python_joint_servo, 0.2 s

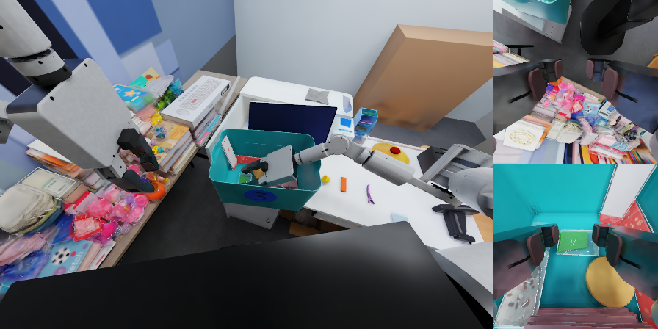R joints -54 48 38 -98 85 52 -45, 473 -50 35, 19 73 -65, 96 -27 -3, 80. L joints -22 79 -32 -97 -120 121 -10, 331 233 345, 0 0 -100, -100 4 0, 60. Torso joints 264. Base. Head -9 54. Camera 62 -10 741, 57 -8 -81, -14 -99 0
right.servo_j([-0.950, 0.831, 0.667, -1.712, 1.489, 0.902, -0.787])
right.gripper.move(0.080)
left.servo_j([-0.380, 1.374, -0.567, -1.690, -2.097, 2.114, -0.171])
left.gripper.move(0.060)
torso.move(0.264)
base.move(0.000, 0.000, 0.000)
head.move(-0.149, 0.949)

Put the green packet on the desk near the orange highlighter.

right.servo_j([-0.950, 0.831, 0.666, -1.712, 1.486, 0.898, -0.786])
base.move(0.000, 0.000, -0.001)
head.move(-0.149, 0.948)
